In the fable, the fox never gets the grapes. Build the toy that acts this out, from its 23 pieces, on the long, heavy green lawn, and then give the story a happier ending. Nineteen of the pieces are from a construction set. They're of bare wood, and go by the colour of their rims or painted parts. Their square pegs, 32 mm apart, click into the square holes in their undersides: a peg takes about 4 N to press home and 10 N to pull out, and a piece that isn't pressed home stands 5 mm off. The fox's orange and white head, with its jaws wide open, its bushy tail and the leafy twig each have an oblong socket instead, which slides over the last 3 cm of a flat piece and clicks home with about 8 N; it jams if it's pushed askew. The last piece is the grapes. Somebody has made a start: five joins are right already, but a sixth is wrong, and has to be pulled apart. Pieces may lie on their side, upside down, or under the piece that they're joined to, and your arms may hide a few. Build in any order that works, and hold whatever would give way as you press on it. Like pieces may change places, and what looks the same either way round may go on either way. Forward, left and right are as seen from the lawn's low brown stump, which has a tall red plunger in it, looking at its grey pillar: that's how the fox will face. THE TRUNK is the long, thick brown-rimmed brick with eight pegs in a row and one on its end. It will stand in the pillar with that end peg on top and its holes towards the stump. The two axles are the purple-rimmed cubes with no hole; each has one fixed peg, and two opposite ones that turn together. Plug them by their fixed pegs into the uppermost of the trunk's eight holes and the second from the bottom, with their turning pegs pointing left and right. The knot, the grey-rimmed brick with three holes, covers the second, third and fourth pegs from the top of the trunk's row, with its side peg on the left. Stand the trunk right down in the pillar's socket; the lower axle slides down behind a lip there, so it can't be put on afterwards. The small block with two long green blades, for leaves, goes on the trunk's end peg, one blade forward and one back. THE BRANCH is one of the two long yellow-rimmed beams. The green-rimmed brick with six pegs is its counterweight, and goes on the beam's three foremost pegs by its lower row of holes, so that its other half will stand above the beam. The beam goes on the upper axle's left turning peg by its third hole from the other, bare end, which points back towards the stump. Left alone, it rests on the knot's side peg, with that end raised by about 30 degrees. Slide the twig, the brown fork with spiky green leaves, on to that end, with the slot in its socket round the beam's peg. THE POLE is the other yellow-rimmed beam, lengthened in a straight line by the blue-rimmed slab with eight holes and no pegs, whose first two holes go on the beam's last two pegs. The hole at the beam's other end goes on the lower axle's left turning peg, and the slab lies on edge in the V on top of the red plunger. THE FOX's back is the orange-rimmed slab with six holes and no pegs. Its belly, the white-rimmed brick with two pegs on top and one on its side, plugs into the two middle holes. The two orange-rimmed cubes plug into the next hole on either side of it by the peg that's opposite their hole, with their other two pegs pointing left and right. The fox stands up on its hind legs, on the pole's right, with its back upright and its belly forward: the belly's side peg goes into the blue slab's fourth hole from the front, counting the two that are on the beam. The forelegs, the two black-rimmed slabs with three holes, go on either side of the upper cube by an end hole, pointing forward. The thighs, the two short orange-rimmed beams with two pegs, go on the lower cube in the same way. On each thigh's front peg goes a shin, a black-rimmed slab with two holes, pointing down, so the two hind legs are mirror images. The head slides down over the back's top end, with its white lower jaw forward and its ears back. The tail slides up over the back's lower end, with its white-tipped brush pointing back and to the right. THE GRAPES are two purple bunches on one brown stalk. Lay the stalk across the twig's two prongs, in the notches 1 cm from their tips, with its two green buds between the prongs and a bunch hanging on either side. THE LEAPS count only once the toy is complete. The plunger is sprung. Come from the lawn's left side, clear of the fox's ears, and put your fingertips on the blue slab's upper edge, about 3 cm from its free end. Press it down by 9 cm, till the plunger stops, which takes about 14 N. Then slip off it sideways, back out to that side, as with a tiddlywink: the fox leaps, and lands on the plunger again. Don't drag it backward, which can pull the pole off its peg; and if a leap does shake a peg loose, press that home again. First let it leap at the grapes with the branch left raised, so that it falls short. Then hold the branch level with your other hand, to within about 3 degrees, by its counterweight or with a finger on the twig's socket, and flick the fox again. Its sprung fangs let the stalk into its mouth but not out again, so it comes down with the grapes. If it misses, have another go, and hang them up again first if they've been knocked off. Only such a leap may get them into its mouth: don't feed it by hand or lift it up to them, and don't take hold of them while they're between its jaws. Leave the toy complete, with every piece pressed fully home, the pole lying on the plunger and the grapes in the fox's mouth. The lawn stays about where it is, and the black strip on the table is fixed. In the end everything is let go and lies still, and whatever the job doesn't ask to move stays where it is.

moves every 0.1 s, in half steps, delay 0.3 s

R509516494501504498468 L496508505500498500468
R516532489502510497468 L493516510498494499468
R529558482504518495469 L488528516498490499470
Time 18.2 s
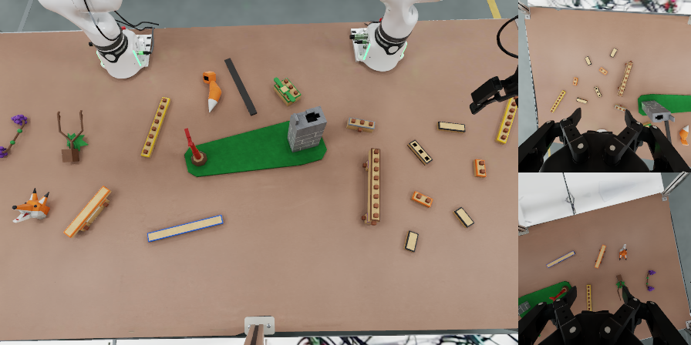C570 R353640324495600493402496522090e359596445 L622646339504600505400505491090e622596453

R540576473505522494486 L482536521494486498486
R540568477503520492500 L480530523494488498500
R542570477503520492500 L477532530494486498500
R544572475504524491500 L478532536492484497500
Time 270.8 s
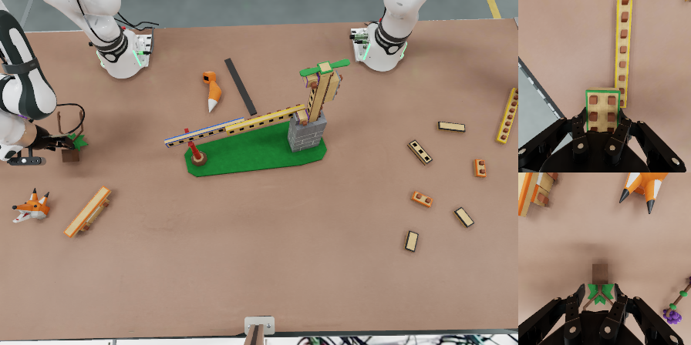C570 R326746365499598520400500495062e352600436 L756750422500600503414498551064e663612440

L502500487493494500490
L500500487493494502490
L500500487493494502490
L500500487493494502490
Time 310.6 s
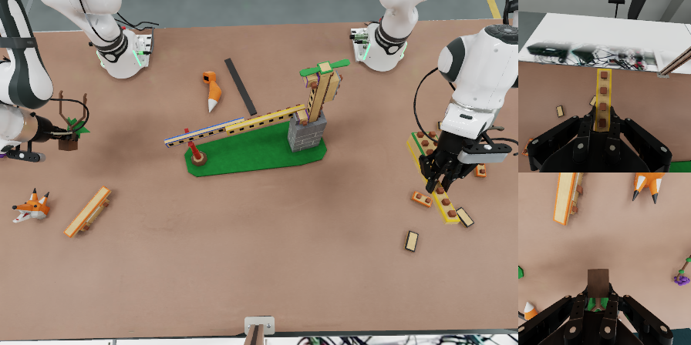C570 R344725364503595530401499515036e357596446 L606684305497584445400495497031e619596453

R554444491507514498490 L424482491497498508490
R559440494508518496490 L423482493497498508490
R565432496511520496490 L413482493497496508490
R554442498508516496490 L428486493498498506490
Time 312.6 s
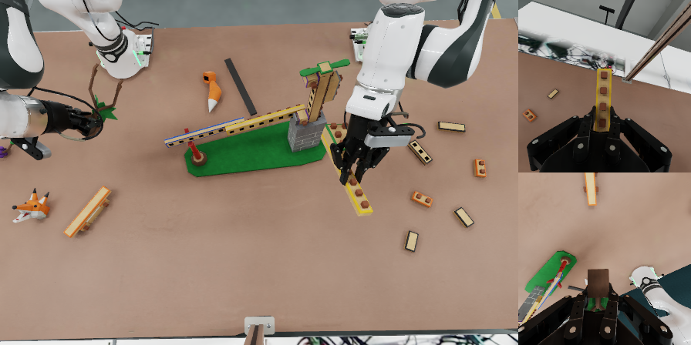C570 R385687359518587546417488554036e362597442 L550673308489580441403478489031e614598448

R570468480514520495490 L419496525502500507490
R574466481514522495490 L418496526502500507490
R584462481516524495490 L410498530502498507490
R568468483514520495490 L424498525
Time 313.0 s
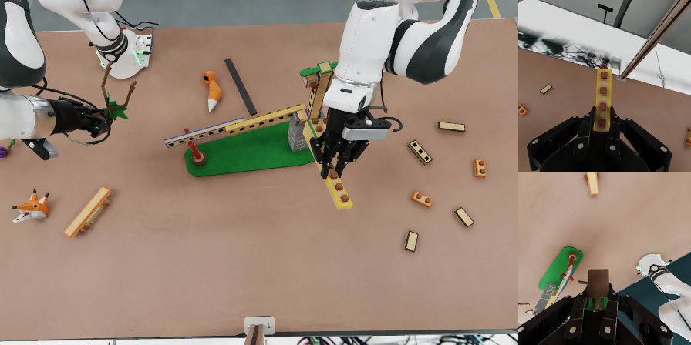C570 R395683358523584549423485562036e362598439 L540673311488580441404477487031e613598446

R572468481514520495490 L421500529
R574464481514522495490 L417502531504498505490
R583460479516524495490 L410504537504498505490
R566468482514520495490 L423504530
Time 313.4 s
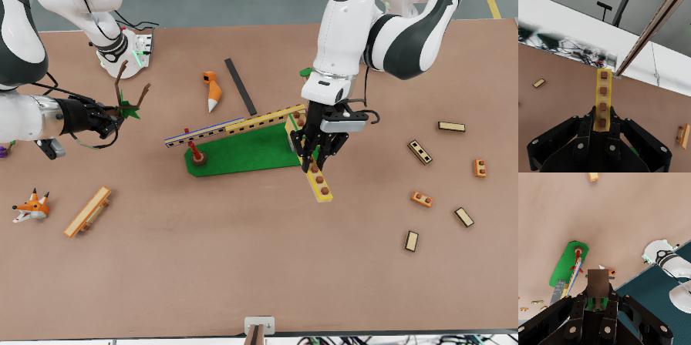C570 R406677356529581551431481570036e364600436 L528672315487580441405474485031e611599444

R569466481514520495490 L422506534502498504490
R574464481514522495490 L421508539
R584458478516524495490 L414512548503496502490
R567466480514518495490 L427510541
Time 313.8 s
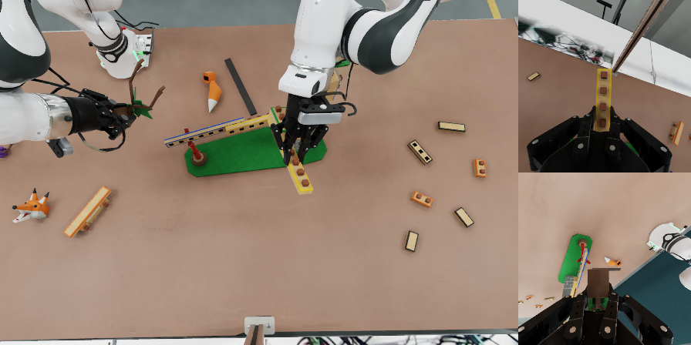C570 R417672355535578552439477576036e365601433 L518673320487580441405473483031e609601442

R569466481514520495490 L428512546502498501490
R573464479515522494490 L429514552500498500490
R584458478516526495490 L425518561498496499490
R567468477512520494490 L436516552
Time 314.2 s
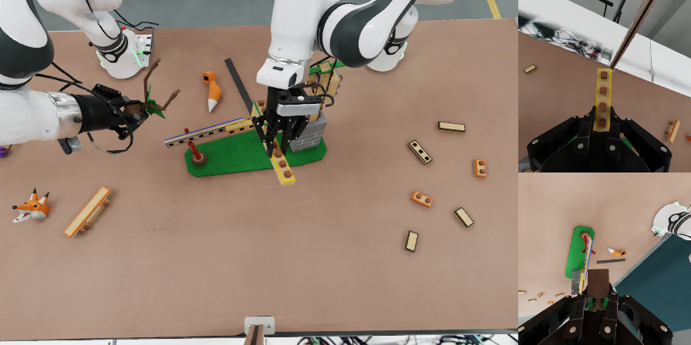C570 R427666353540576552448473581036e366602431 L508674326489580441406472480031e606602440

R571468475511520496490 L439518559497498498490
R578466473512522494490 L443520563495496496490
R587462470514526495490 L443524573494494495490
R570470473511522496490 L452520561495496496490
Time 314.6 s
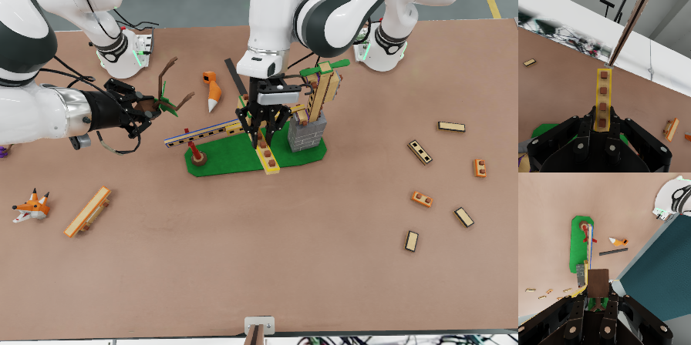C570 R437660353546572552457467584036e367603429 L499677333491579440406473478031e602603440

R574474471511522496490 L458518566488496496490
R583474469512526494490 L464516568481496496490
R594474468515530494490 L469520579476496495490
R574480471512524494490 L479522569481498496490
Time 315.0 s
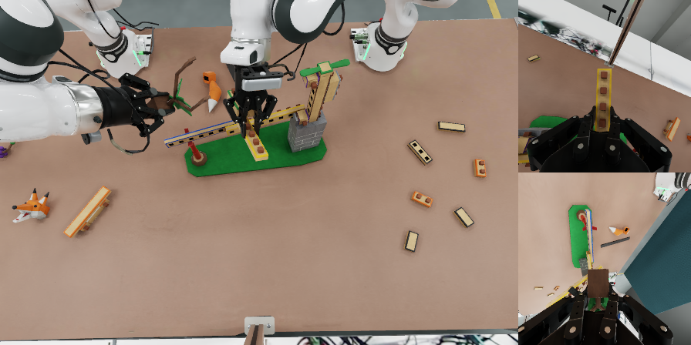C570 R448655351551569551466462586036e369604427 L492680342496577436407474475031e598604440

R577488470514524495490 L488516566480500497490
R584494468514526495490 L495510556477500498490
R595496466515530494490 L501506558473500500490
R579500471512524494490 L505504551478502499490
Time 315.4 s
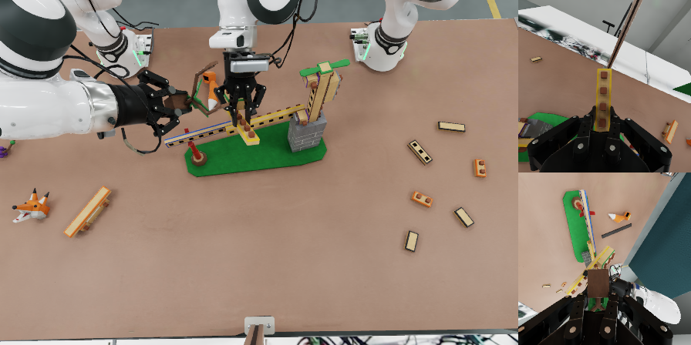C570 R459652350557566548476457587036e371605425 L486681351499568427408472475031e595604442

R580502473514524495490 L507498550480504500490
R583502469514526495490 L511492543480504500490
R593502465516530495490 L513486542479504502490
R576502469512524494490 L517488538483504500490
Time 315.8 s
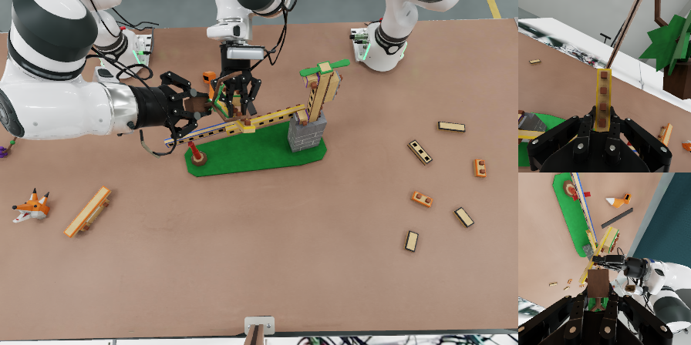C570 R471651348563564545487452587036e374607424 L484682357499558419408467477031e593604444

R579504471514526495490 L517490538484506501490
R581506468514528495490 L518490536486506499490
R583506469514528495490 L518490533486504499490
R573506472512524494490 L518492533488504499490
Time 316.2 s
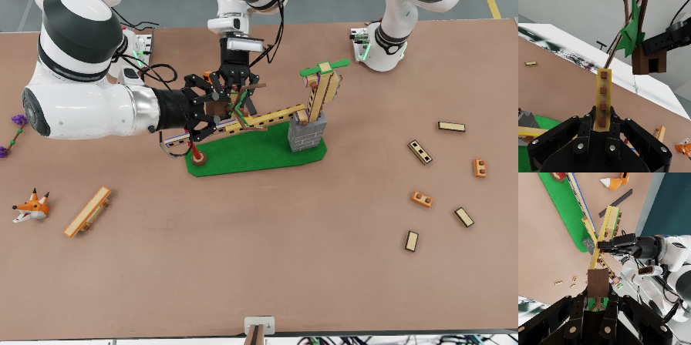C570 R483652346568561541497447584036e377608423 L482681360497550414409462481031e592604446

R562510477512522494490 L518496529492504497490
R550512480510520493490 L519498524495504496490
R540514483509518494490 L521500518498504496490
R534514485508516496490 L521500518
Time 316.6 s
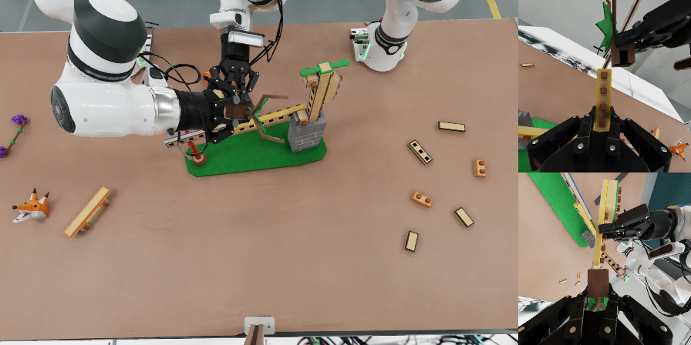C570 R494653344572559536507442581036e380610422 L482679363495545411410459485031e593603448

R526514489508514496490 L521500518499504494490
R518512489505512496490 L518502519499504494490
R510514493504510495490 L518502519499504494490
R504516495504508495490 L518504519499504494490
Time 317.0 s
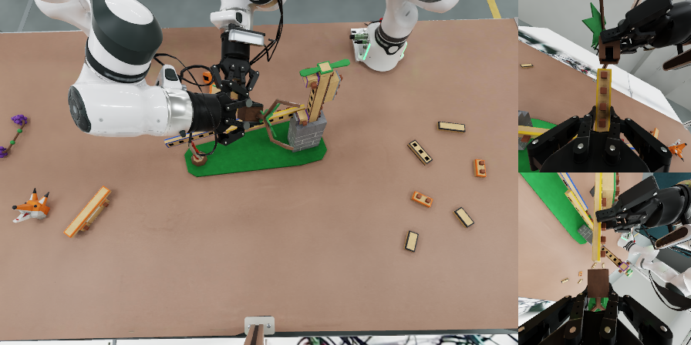C570 R500655344575558533512439578036e382611422 L482679363495544410410458485031e593603448

R500518500504508495490 L518504519499504494490
R497518500502508497490 L518504519499504494490
R497512500501506496490 L518504519499504494490
R496506499501506496490 L518502519499504494490
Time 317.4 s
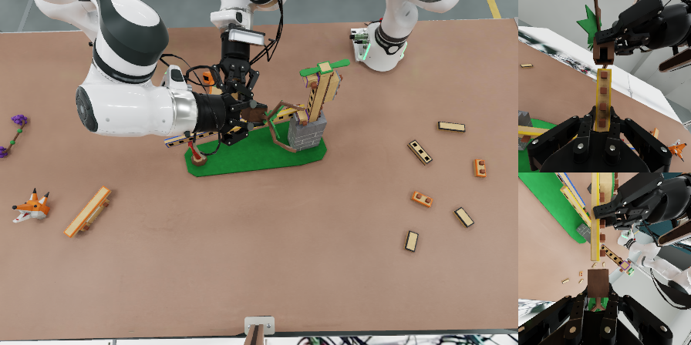C570 R502656344575557532514438577036e382611422 L482679363495544410410458485031e593603448

R494502498499506494490 L517502518
R494500495498506496490 L512498514
R494500495498504496490 L507498510
R494500495498504496490 L503500510
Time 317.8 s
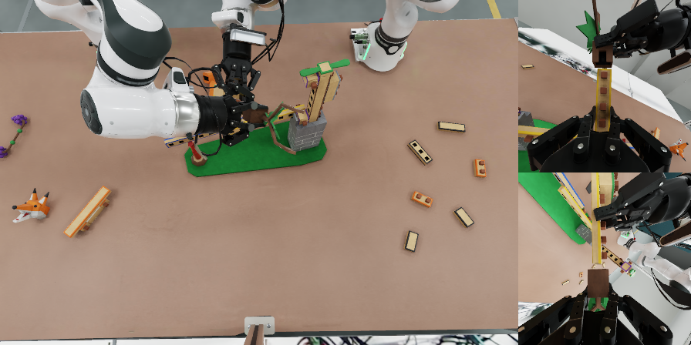C570 R502658345576557533515436576036e382611422 L483679364495543410410459486031e593603449

R494502495498504496490 L501502508
R494502495498504496490 L501504508
R494502495498504496490 L501504508
R494502495498504496490 L501504508
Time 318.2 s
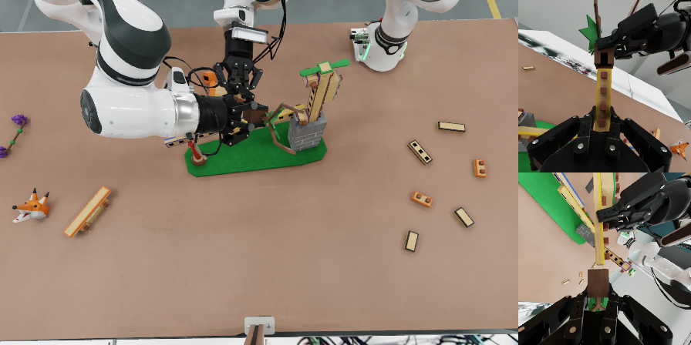C570 R502658345576557532515436576036e382611422 L484678364495543410409460486031e594602450

R494502495498504496490 L501504508
R492502497 L501504508
R493500500 L500502507
R491500498 L500500507
R492498497 L499500504
R492498497
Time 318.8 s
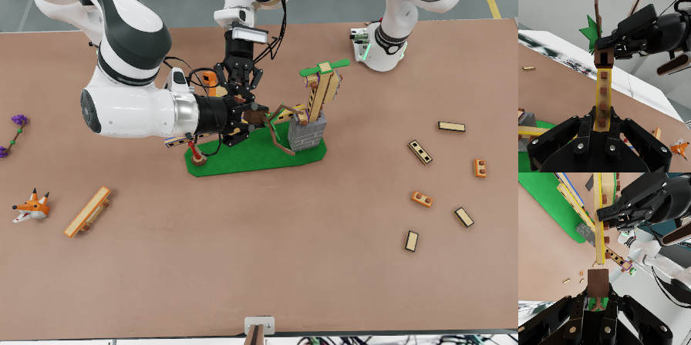C570 R502659344577556531516437576036e382610423 L484679365495543410409460486031e594602450

R494498495
R494498495
R494498495
R494498495
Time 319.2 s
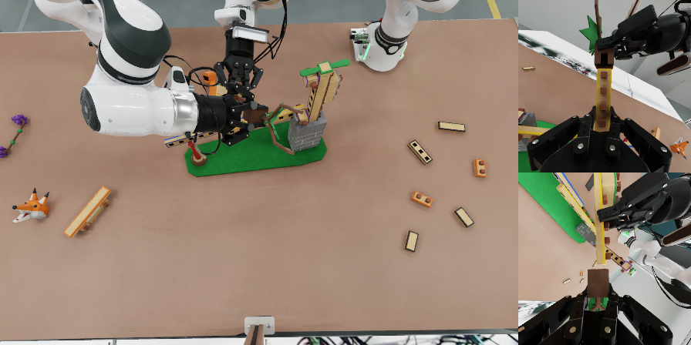C570 R502659345577556531516437576036e382610423 L484679365494543410409460487031e594602451

R494498495
R495500496
R496500499
hold
hold
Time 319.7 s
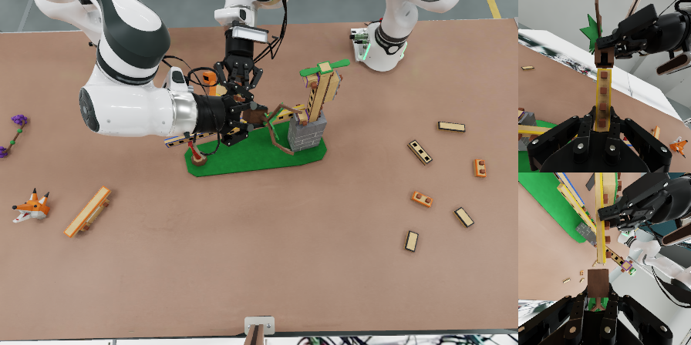C570 R502658344577556531515437576036e382610423 L484679365494543410409460487031e594602451

hold
hold
hold
hold
hold
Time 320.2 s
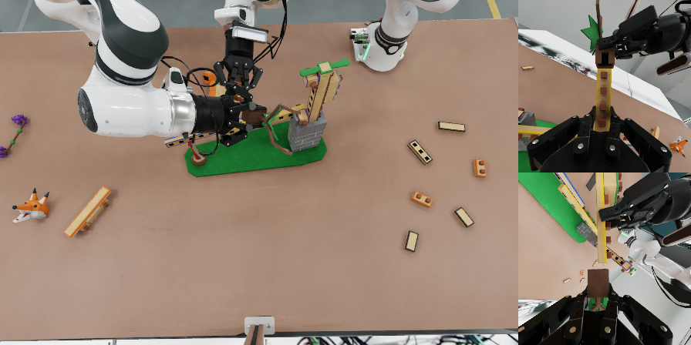C570 R501658344577556530515437576036e381609423 L484679365494543410409460487031e594602451

hold
hold
R500500503
R499502504497500498490
R501502506
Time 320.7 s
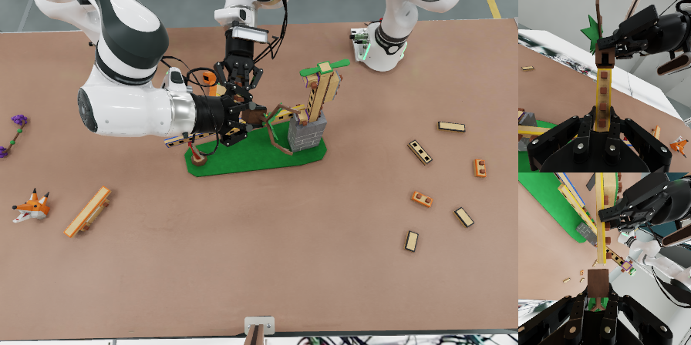C570 R501658344577556530515437576036e381609423 L484679365494543410409461487031e595602451

R500502507495500496490
R499500504
hold
hold
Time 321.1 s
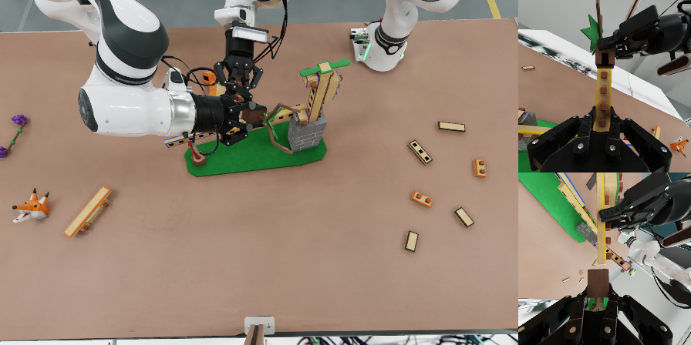C570 R501659345578555530514437577036e381609424 L484679365494543410409461487031e595602451

hold
hold
hold
hold
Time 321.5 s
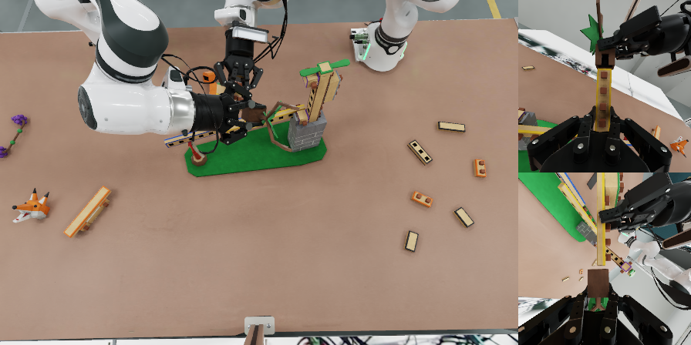C570 R501659345578555530514438577036e381608425 L484679365494543410409461487031e595602451

hold
hold
R500502503
R501506506502498501490
R501506506
R500504503
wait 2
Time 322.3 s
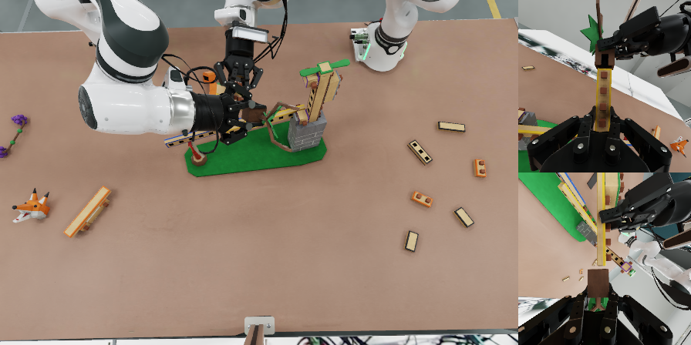C570 R501659346578555530514438577036e381608425 L484679365494543410409461487031e595602451

hold
R499502502
R498504503
R498504503
R498502503
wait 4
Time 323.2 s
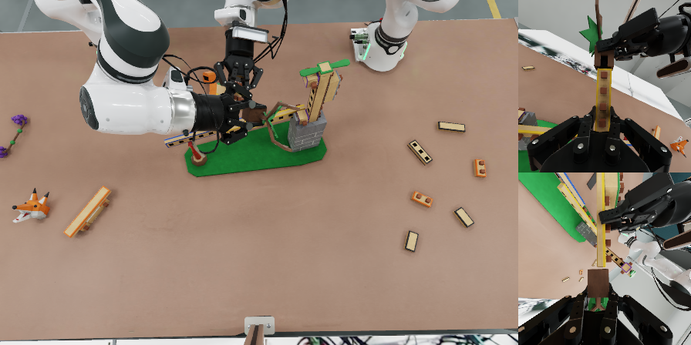C570 R501659346578555530514438577036e381608425 L484679365494543410409461487031e595602451

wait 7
R497502500
R497502500
R497502500
R497502500
R497502500
hold
hold
hold
R498504503
R499504504
R500504503
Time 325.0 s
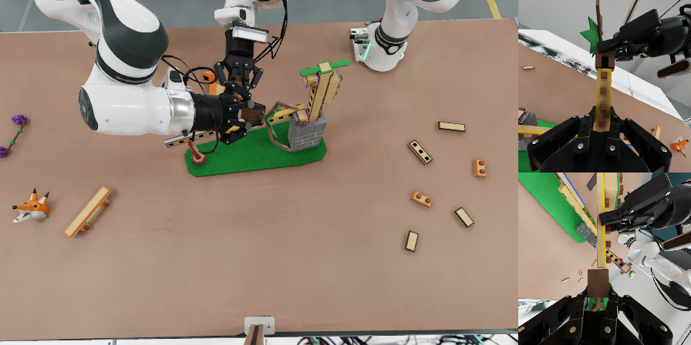C570 R501660346578555530513438577036e381608425 L484679365494543410409461487031e595602451

hold
hold
hold
R500502500
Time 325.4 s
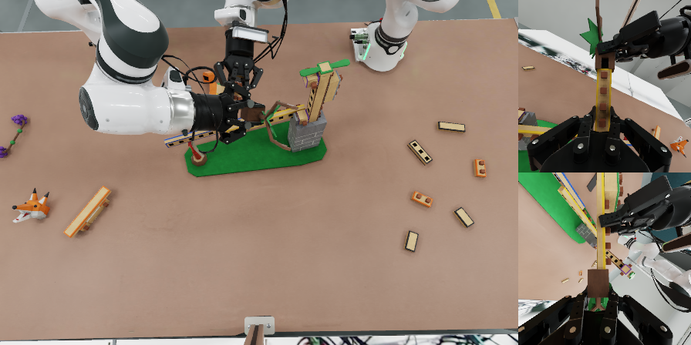C570 R500660347578555531513438577036e381608425 L484679365494543410409461487031e595602451

R500504500
hold
hold
hold
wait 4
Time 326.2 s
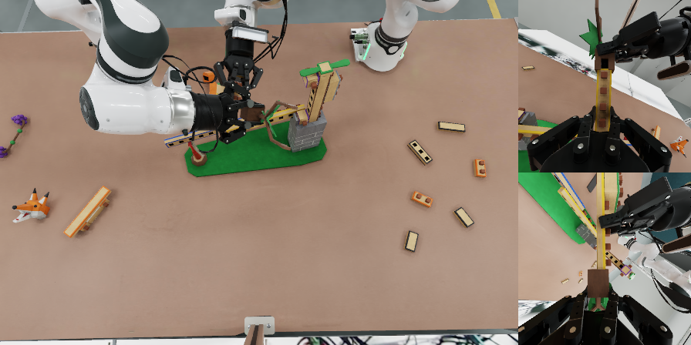C570 R500661347578555531513438577036e380608425 L484679365494543410409461487031e595602451

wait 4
R497502500498504496490
R491504506496506492490 L500498500
R490508513492504497490
R491512518489500504490
R493518520496496512490 L500496500
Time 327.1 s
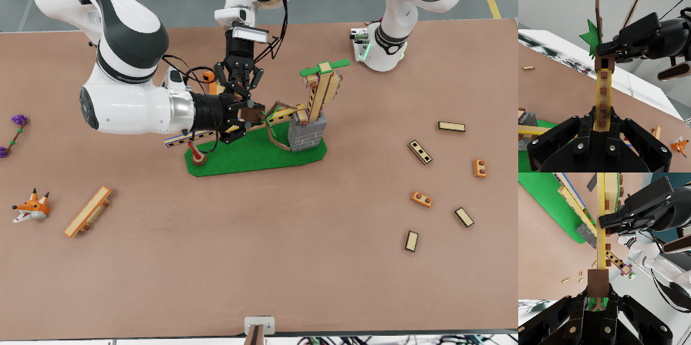C570 R500661347578554530513438577036e380607426 L484679365494543410409461487031e595602451

R496522519501494516490 L501494498
R494528518508494516490 L505490494497498500490
R492532517515496516490 L507486490
R489530514514498511490 L508486489
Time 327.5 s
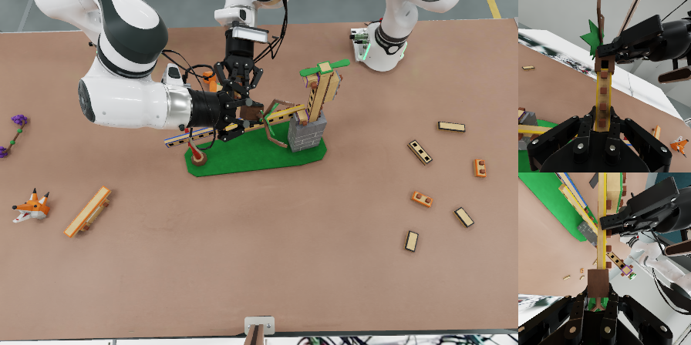C570 R500661348580554527514441579036e379606429 L484679365494544410409461487031e595602451

R488526513513500502490 L510484487
R489522514508496499490 L511484486496496499490
R488520516504494495490 L511484486496496499490
R492514517497488498490 L510484487496496499490
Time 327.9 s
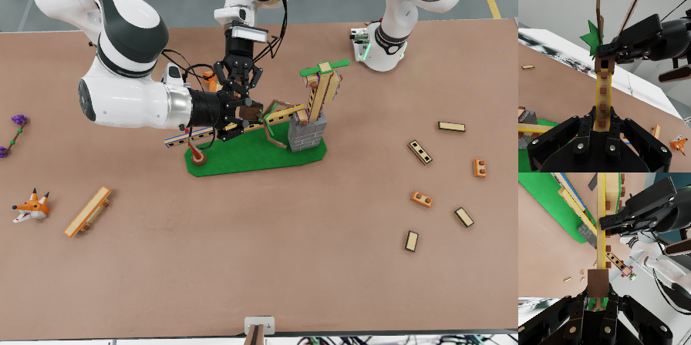C570 R499661348579555527515440578036e379605429 L484679366494544410409461487031e595602451

R494510518494484501490 L508484489496498499490
R497514518500484507490 L508484489496498499490
R498516516505484514490 L508484489496498499490
R496516515506490512490 L508484489494498501490
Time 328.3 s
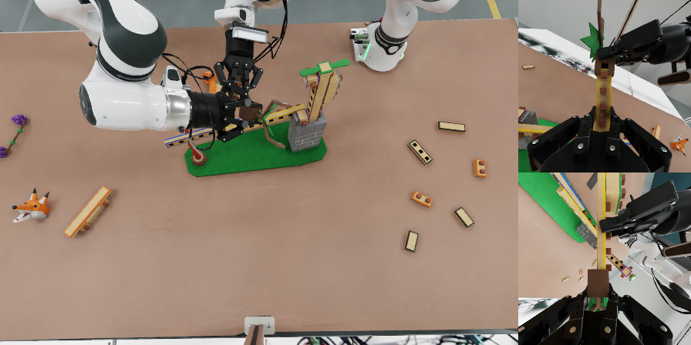C570 R499662349580553528513439578036e379605429 L484680366494544410409461487031e595602451

R494516511507498510490 L510484487494496501490
R498514506507500508490 L507490490496498499490
R500510503506500505490 L503494492497498500490
R502506501506500505490 L502496494
